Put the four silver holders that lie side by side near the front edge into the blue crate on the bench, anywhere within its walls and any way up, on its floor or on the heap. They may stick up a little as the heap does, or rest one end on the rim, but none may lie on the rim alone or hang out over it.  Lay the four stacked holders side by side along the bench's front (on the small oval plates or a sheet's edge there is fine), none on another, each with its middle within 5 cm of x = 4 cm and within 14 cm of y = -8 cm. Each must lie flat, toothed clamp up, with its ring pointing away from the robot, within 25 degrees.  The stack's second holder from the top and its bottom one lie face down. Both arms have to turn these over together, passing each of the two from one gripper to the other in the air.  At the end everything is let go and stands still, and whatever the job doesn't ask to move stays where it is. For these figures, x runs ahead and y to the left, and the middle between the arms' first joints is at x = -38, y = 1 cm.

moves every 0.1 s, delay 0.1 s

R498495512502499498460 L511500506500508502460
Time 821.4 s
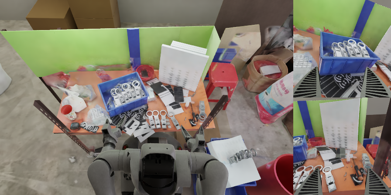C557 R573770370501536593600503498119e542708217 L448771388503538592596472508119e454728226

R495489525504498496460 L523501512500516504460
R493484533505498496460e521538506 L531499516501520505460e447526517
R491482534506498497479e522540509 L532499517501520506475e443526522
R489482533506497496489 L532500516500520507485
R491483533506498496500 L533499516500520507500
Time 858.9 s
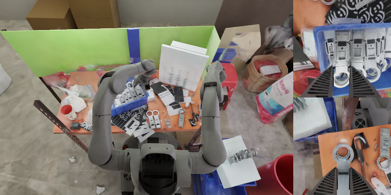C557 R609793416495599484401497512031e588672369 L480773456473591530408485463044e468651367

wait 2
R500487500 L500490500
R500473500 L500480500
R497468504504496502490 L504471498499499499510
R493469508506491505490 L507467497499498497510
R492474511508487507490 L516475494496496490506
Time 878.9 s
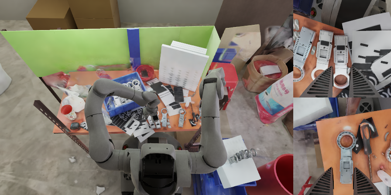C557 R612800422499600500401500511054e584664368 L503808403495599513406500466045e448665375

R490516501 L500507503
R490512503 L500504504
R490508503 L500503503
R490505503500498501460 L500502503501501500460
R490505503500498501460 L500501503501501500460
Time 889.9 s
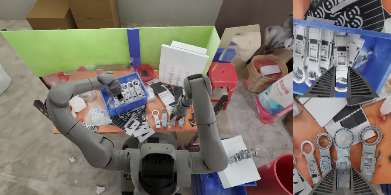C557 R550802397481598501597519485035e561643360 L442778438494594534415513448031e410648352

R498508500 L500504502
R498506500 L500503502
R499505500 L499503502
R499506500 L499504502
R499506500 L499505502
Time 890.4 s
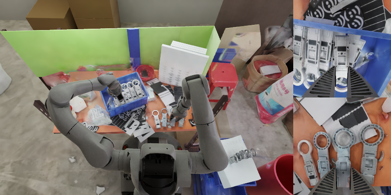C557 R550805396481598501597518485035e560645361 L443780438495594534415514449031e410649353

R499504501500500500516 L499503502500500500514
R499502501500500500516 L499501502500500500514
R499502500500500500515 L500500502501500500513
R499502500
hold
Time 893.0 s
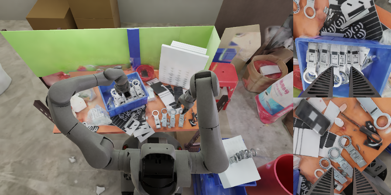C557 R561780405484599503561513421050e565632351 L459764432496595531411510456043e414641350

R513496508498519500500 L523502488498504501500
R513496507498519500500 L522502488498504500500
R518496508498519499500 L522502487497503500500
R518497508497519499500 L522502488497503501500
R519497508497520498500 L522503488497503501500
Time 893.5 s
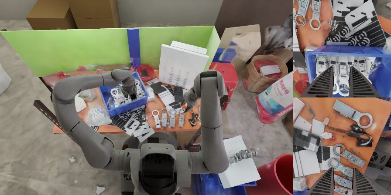C557 R567779408486599504530508405050e569632351 L470764426497596528408508461043e419639352

R519498508498520498500 L522503488497503501500
R519499508498519499500 L521503488497503501500
R519499507498519499500 L521504488497504501500
R519499508498520498500 L521504488498504501500
R519500507497520498500 L522504488498503501500
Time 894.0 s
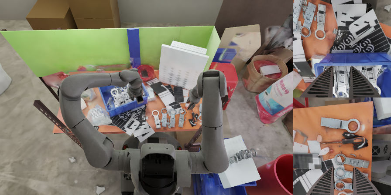C557 R576778412489599504494504400050e571632351 L481765421497597525406506467043e426638355

R519500507497519499500 L522505487497503500500
R519501507497519499500 L521506488497503500500
R519501507497520498500 L521506489497503501500e520497506
R518502506497520498500 L521506489497503501500e521497506
R519502505497519498500 L522506490498503501500
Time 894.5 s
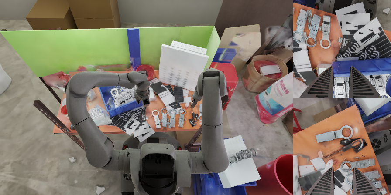C557 R584777416492600503460499409050e573635353 L491767416498598521404504472043e434638358

R519503505497519498500 L523507489498503500500
R518503505497520498500 L522508489498503500500
R517504504497520498500 L521509490497503500500
R517505504497519498500e509512508 L521510490497503501500
R517506503497519498500e511514509 L520513489498503501500
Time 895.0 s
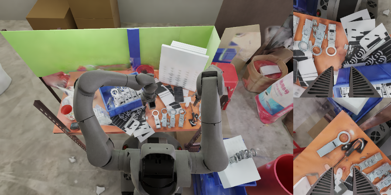C557 R593778419495600500430497429050e574640357 L502770411498598519403502477043e442639361

R512508503497520500500 L519514488498503501500
R509511502497519500500 L518516490498503500500
R513511501496519499500 L517517491498502500500
R516512500496519498500 L515519493498502500500
R515515499496519498500 L513521494
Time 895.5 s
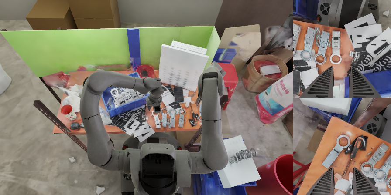C557 R600782421496600497410495458050e578649362 L510778406498599516402501482043e450643365

R515518496495519497500 L511522495499501500500
R514521495495520497500 L509523495499501500500
R509514496497512498500 L505515497
R509512495497510498500e512519505 L505513498499501501500
R510512497497512498500e514523505 L506514499
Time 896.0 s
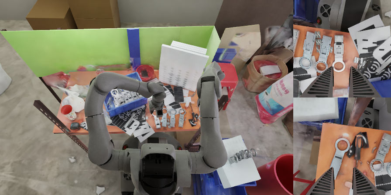C557 R606789420498600491401497486050e581661367 L514787404498599515401501483043e455648368

R501515496497511501500 L505514497
R498511497498506501500 L503509498
R502508497498505500500 L503507499499501500500
R504508498498506499500 L503507499
R506508497498506499500 L503508497
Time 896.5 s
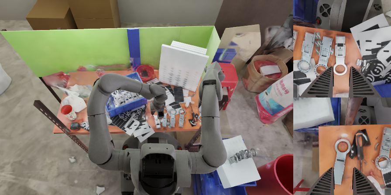C557 R607794420496599488400496502050e586670369 L516792404498599514401500484043e458651370

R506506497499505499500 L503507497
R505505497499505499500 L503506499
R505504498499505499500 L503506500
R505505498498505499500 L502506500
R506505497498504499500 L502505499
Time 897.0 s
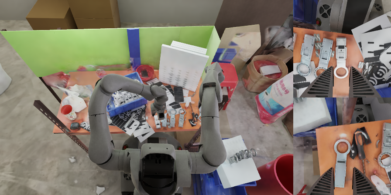C557 R608796420496599487401497510050e587675370 L517795403498599514401500485043e459653370

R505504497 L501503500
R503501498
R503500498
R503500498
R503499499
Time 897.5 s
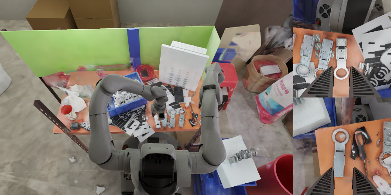C557 R609798419496599486401498512050e589679370 L517795403498599514401500485043e460654371

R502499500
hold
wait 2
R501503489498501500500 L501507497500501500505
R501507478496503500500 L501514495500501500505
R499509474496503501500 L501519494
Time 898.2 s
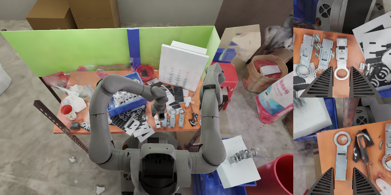C557 R610799414496598482401499515050e589678370 L518798402498599514401500486047e461656371

R499509475496502501500 L501520494
R497513479496502501500 L500519496
R495517483497502501500 L500519499
R496518489 L500516500
R497515496 L500513499
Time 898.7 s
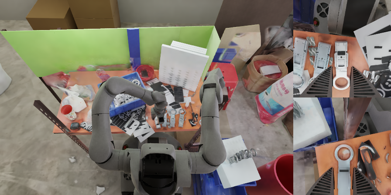C557 R610804405495597477402499518050e588677370 L518807401498599514401500486048e463660373

R497511499 L500509500
R498508500 L500506500e497507503
R498506500 L500503500e497506502
R498504500 L500502499
R498503501500500501460 L500500500500500500460
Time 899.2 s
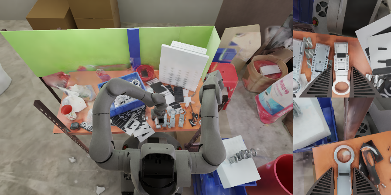C557 R610808404495597477402499518050e588679370 L518810401498599514401500486048e463664374

R498503501500500501460 L500500500500500500460
R498502499500500500469e496501501 L499500499499500500464
R498502499500500500469e496500501 L499500499499500500464
R498502499500500501469 L499500499500500500464
R498496499 L499494499
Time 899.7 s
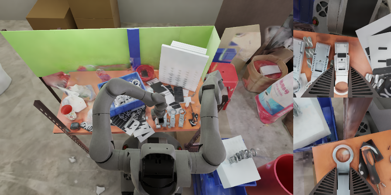C557 R610808404495597477402499518031e588679370 L518810401498599514401500486036e463663374

R498490499 L500488499
R498477501 L501476500
R497468502 L500468499
R496478503 L500479500
R495492503 L500492500
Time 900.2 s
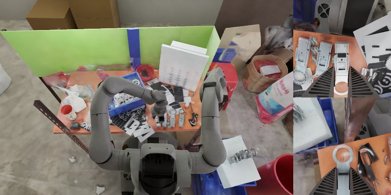C557 R611800403494597477402499519031e587673369 L518802401498599514401500486036e461659372

R495499501 L500498498
R496500501 L500499498
R496500501 L500499498
R496500501 L501499498
R496500501 L501500498
R496500501
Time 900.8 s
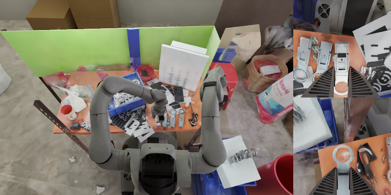C557 R610799404494597477402499519031e587672369 L518800401498599514401500486036e460657372

R496500501
R497501501
R498500501
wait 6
L498485501
L497471502
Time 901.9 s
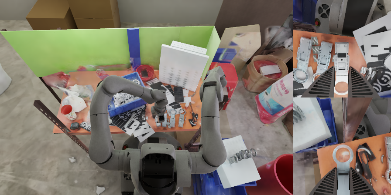C557 R610799404494597477402498519031e587672369 L518800401498599514401500486036e460656372

L496464505
L495464506501499500490
L495463506
L495463505
L491465508502499500490
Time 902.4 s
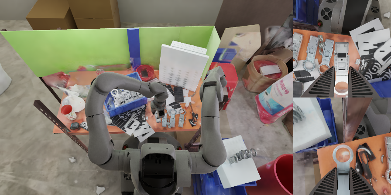C557 R610799404494597477402498519031e587672369 L516781402498599514401500485036e453646367

L487467511503498500490
L482470514503497500490
L479473517504497500490
L475479519504497500490
L473483521504497500490
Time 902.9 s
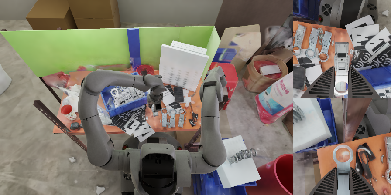C557 R610799404494597477402498519031e587672369 L508767408498598519402501481036e445639361

L471486522505497500490
L470488522505497500490e484490488
L471491522505496499490e485492489
L472491524506496499490
L471494524506496500490
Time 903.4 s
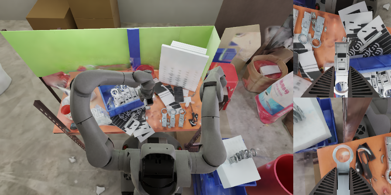C557 R610799404494597477402498519031e587672369 L495763418497597525403503476036e438636358

L470495524506496500490
L470496524505496499490
L471497524505496499490
L471498524505496499490
L470498524506496500490
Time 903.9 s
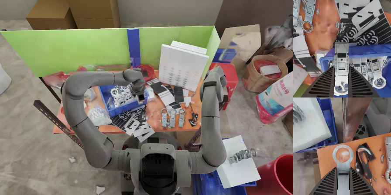C557 R610799404494597477402498519031e587672369 L481763429496594533405506470036e430637355

L470499524506496500490
L470500524506496499490
L471503523505496499490e483511499
L475504521504496500490
L481506515503497500490
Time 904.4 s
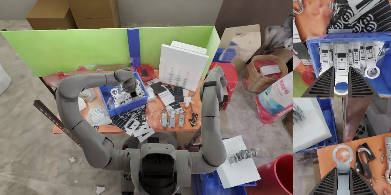C557 R610799404494597477402498519031e587672369 L468764439495592540406510466036e423639354

L489510509
L494512506
L496512504
L496510503
L496508503
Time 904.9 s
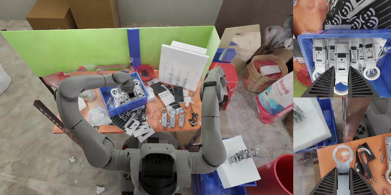C557 R610799404494597477402498519031e587672369 L465769442495591541407510465036e422642356

L497507503
L498506503
L498504503
L497504503
L497504503
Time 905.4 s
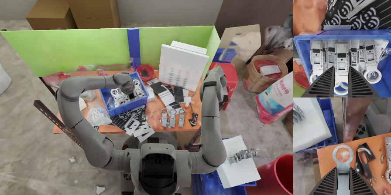C557 R610799404494597477402498519031e587672369 L464772442495591541407510465036e422644357

L497504503
L498502503501500500514
L498501503501499500514
L498500503501499500513
L498500502
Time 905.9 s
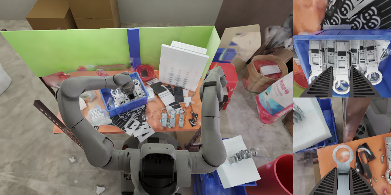C557 R610799404494597477402498519031e587672369 L464773443495591542407511464047e422645358

L498500502
L498500502
L498500502
hold
hold
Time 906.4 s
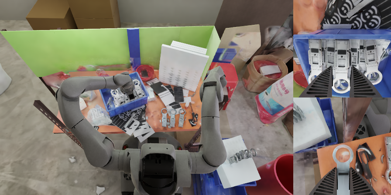C557 R610799404494597477402498519031e587671369 L464773443494591542407511464049e422644358

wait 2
R500487500 L500490500
R500473500 L500480500
R496467508503495502490 L503471498499500499505
R492468514506490504490 L505467498499500498505
R490475520509487506490 L516472498496497494500
R490480522510485507490 L527480496492494489500
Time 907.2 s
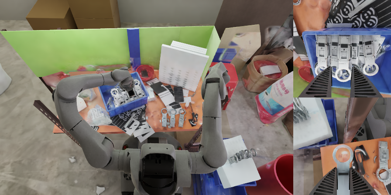C557 R608786407492598482400493506031e587661366 L467761442497592540409514462053e420641355

R490484521510484507490 L530487496491494487500e498507505
R490485520510485507490 L530490494490494487500e497510507
R489485519510485507490 L530494492489494486500
R489485518511485507490 L531495493490495485500
R488485517511485507490e514480483 L531495494490495485500
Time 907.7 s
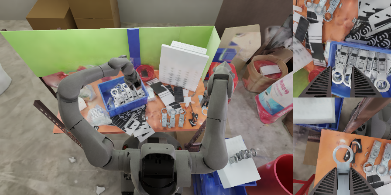C557 R604781415485599494403484479031e589651360 L482755440515596525418526450053e420644357

R488484516511485507490 L531495494489495485500
R488484515511486507490 L530496494489496484500
R486484513511486507490 L530497493489497484500
R485484512512485507490 L529497493489497484500
R484484511512485508490 L530497493490497484500
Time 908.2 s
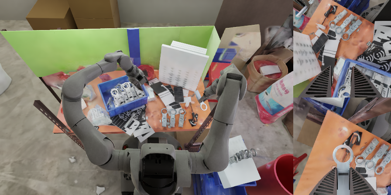C557 R599774421475597507415481451031e596644352 L497752437540591509431536437053e421651361

R484484510512486508490 L529497493490497484500
R484484508512487508490 L528496494490497484500
R484484507512487508490 L527497494490497484500
R486485506512487507490e513498488 L527498493490498484500
R486485504512487507490e513500489 L527497493490498483500
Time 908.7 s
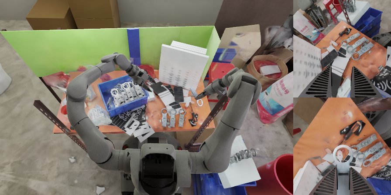C557 R590767426459590518433484427031e604641344 L512750434563577497447540426053e421661366

R490486501511487506490 L527497493490498483500
R489487500511488507490 L526497493490498483500
R488488499512488507490 L526497493490498483500
R486489498512488507490 L525498492491498483500
R485488498512489507490 L525497492491498483500
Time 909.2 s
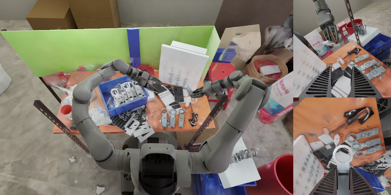C557 R580760427442578524458497410031e612644340 L526748430585551488464539415053e422676371

R484489497513489507490 L525496493491498483500
R482490496513489507490 L525496493491498483500
R483492495511490506490 L523496493492498484500
R485493496510492505490e503508503 L519497494493498487500
R486493498508493505490e500507505 L515497496494499489500
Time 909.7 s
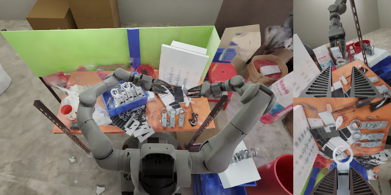C557 R569754426430565528476515404031e617649337 L537746426596525485477532408053e424690374

R496499496503496502490 L509497498497499493500e502517500
R500501497503498501490 L507498497498500495500e500514499
R497499498504497502490 L507498497497499495500
R497499497504497502490 L507500497497499495500
R497499498503498501490 L506496498497499495500
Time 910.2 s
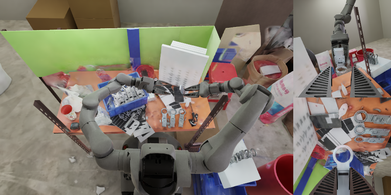C557 R566753425425561527482521404031e618651339 L541745425598515486482528406053e425697374

R497498499503498501490 L506495499498500495500
R497498498502498502490 L506495500499500495500
R497497499502498502490e498502504 L505496499499500496500
R494497500503498502490e498501504 L505496498499499496500
R498500499 L504495499499499496500
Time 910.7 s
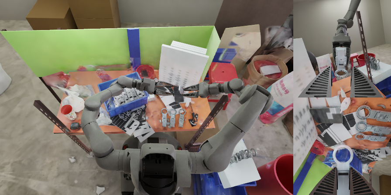C557 R563752425423557527485524404031e618653339 L544745425599509486484526405053e426700374

R503502498 L502495499
R504501499 L501495500
R504501499 L501494500
R504501499 L501494501
R504501499 L500495501
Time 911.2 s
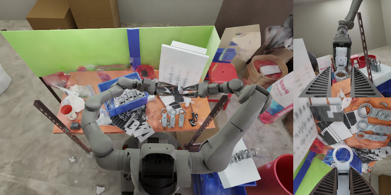C557 R562751425422557527486525404031e618653340 L544745424599507487485525404053e426702374

R504501499 L500497500
R502501500
hold
hold
L511500499501501500500
L519501498
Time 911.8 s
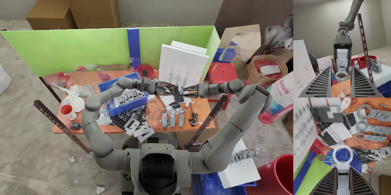C557 R563752424422557527485525404031e618653340 L546744424599506486485526405053e427702374

L519502498
L516504498
L514505498
L511506498
L509507499
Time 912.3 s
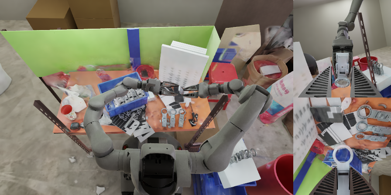C557 R563752424422557527485525404031e618653340 L553743423599505486485527405053e431702375

L507506499
L506506499
L506506499
L504505499
L504506499
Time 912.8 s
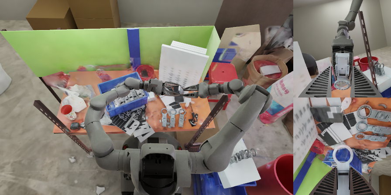C557 R563752424422557527485525404031e618653340 L556743423599505486485527405053e433702376

L505506499
L504506500
L502506500500500502460
L500506500500500502460
L500505500500500502463
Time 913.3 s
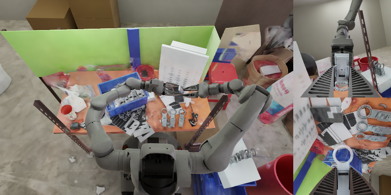C557 R563752425423557527485525404031e618653340 L558744422599505486485527405038e434702376

L500505500500500502463
L500505500500500501463
L499505500
L499504500
L499504500
L499504500
L499504500
L499504500
L499503500
L499503500
R499499499500499500524 L499504500
R499499499500499500524 L499504500
R499499500501499500521 L499503501
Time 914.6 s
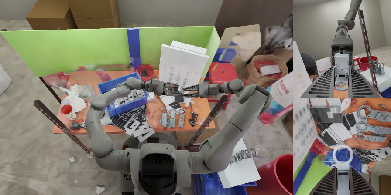C557 R563752424422557526486525404051e618653340 L558744422599506486485527405038e434702376

R500500502
hold
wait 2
R511492497 L492504501
R522484494 L484507503
R525485498499503499500 L483508499505502505490
